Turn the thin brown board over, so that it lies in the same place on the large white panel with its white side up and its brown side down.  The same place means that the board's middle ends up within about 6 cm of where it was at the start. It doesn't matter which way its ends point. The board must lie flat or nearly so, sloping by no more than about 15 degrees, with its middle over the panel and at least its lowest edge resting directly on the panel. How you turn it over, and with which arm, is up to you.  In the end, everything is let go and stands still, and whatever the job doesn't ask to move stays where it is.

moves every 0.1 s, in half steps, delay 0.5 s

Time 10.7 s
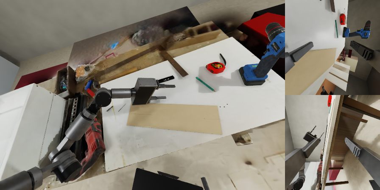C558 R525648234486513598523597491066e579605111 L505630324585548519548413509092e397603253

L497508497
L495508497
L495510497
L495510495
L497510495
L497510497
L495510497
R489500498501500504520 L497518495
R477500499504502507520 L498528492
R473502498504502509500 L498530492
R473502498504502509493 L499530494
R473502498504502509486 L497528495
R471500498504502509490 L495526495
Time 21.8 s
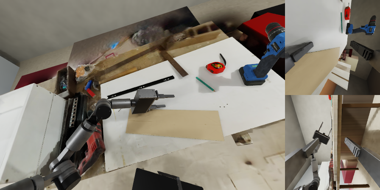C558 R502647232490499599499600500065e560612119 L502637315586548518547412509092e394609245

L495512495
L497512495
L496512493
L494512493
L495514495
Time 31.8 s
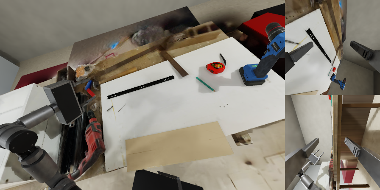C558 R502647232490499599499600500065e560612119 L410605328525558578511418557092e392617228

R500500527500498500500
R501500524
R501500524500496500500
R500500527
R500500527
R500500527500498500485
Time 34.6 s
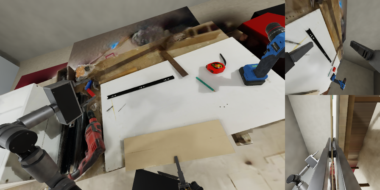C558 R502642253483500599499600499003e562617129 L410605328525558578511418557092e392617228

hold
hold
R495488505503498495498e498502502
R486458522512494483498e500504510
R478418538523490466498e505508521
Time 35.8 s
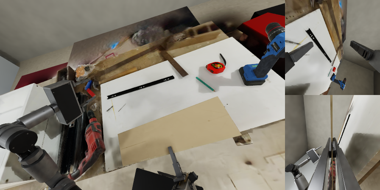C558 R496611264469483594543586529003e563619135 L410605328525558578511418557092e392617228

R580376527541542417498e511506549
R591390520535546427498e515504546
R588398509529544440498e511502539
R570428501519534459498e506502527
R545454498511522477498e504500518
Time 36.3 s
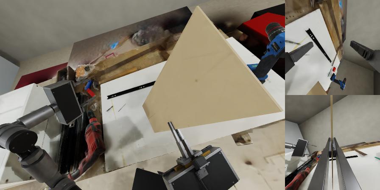C558 R504576274466472589592509538003e566622147 L410605328525558578511418557092e392617228

R516484500504508491498e500500508
R502496502
hold
hold
hold
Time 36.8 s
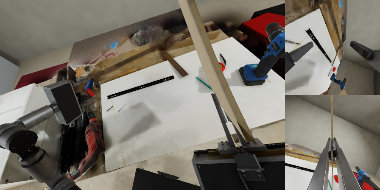C558 R524553277481464591591458502003e569622155 L410605328525558578511418557092e392617228

R496516509495502497498e492500500
R487554532486508485498e481502508
R472602556474512469498e473502518
R455646566463514455498e463500529
R443674564457514444498e455500535
R436688552454510433498e450496540
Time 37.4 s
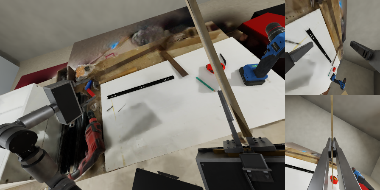C558 R524554278481464592589455501003e567622157 L410605328525558578511418557092e392617228

R437688531453504427498e450494540
R443676511455498426498e451492538
R454650494461494429498e454490533
R468618485467494438498e461490527
R480580484477494452498e470492523
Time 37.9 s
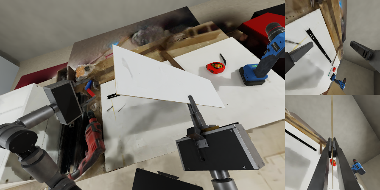C558 R512595293486507599560421514003e558622163 L410605328525558578511418557092e392617228

R491542490487496472498e484494512
R497514497495498489498e493498506
hold
hold
hold
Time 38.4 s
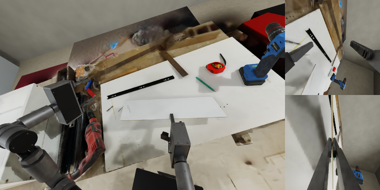C558 R502631292498544590505410544003e548620171 L410605328525558578511418557092e392617228

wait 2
R500512500
R500524500
R498520500
R500508500498500500535
R500502500497502503535
R500504500486500501540
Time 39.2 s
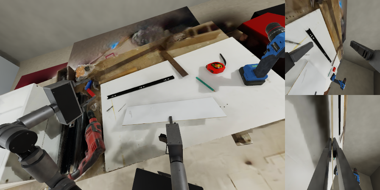C558 R501633292499546589500411546003e546620172 L410605328525558578511418557092e392617228

R500506500477500499540
R498506500471500500540
R496506501467500501540
R498504502467500501530
R498504502467500501517
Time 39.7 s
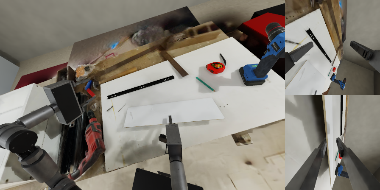C558 R501637291499552585500415552043e544618176 L410605328525558578511418557092e392617228

R500502490482500500500
R497498476
R498502474
R501492477
R501484479
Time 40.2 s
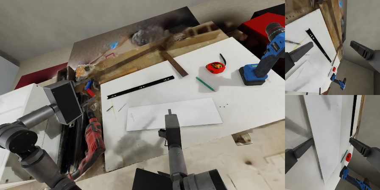C558 R501638292500573568500432573092e539614184 L410605328525558578511418557092e392617228

R499484480
R499482480
R499482480
R499482480
R499482480
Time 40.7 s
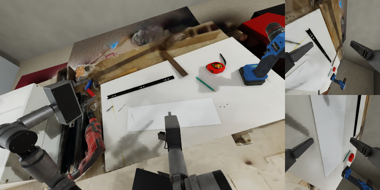C558 R501636286499574567500433574092e537613185 L410605328525558578511418557092e392617228

R499482480
R499482480
R500490490
hold
hold
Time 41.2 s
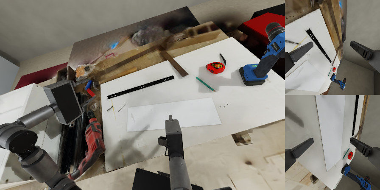C558 R501631281499574567500433574092e535614183 L410605328525558578511418557092e392617228

hold
hold
hold
hold
hold
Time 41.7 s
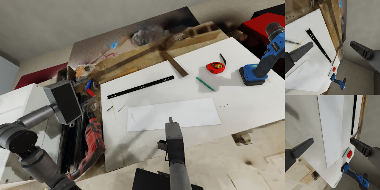C558 R501628278499574567500433574092e535614182 L410605328525558578511418557092e392617228

hold
hold
hold
hold
hold
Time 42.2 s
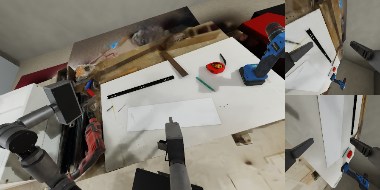C558 R501629278499574567500433574092e535614182 L410605328525558578511418557092e392617228

hold
hold
hold
hold
hold
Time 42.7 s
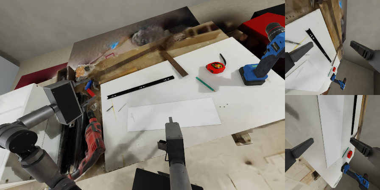C558 R501629278499574567500433574092e535614182 L410605328525558578511418557092e392617228

done
